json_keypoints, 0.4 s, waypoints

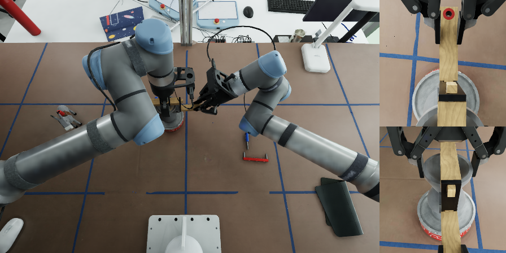R 535 -50 109, -4 69 -72, 100 6 0, 25. L 524 70 137, -1 5 -100, -100 -9 1, 81. Camera 227 -15 696, 35 -1 -94, -1 -100 1
{"right": {"points": [539.4, -133.3, 195.9, 512.2, -51.6, 109.4, 557.2, -49.1, 109.4]}, "left": {"points": [525.7, 63.9, 256.5, 474.3, 65.3, 137.0, 574.6, 74.0, 136.4]}}

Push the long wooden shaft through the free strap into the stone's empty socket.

{"right": {"points": [538.5, -131.9, 195.5, 501.3, -50.4, 109.2, 566.3, -46.8, 109.2]}, "left": {"points": [526.1, 63.9, 256.6, 495.1, 67.1, 136.9, 555.0, 72.2, 136.6]}}
